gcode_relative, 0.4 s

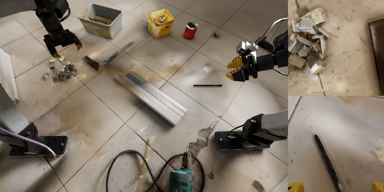R 271 -385 122, 28 66 -69, 89 -45 -7, 51. L 402 339 120, 11 13 -99, 56 -83 -4, 74. Camera -82 -1 552, 48 -2 -88, -3 -100 1

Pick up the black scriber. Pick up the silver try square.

T1 G91 G1 X0.6 Y9.3 Z-31.9 A2.9 B-1.4 C10.3 S44.5
T2 G91 G1 X22.2 Y-18.8 Z-31.2 A-1.4 B1.9 C6.1 S72.3
